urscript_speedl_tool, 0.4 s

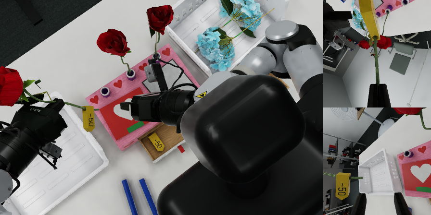R -80 1018 203, -80 57 19, 60 74 31, 42. L -245 902 183, 45 48 75, -86 46 21, 4. Camera 1354, 0 98 19, 100 0 0

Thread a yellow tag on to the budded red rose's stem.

speedl(in_tool([0.000, 0.000, 0.000, 0.00, 0.00, 0.00]), a=5) # right
rq_move(136) # right
speedl(in_tool([0.042, 0.050, 0.030, -0.12, 0.11, 0.13]), a=5) # left
rq_move(255) # left
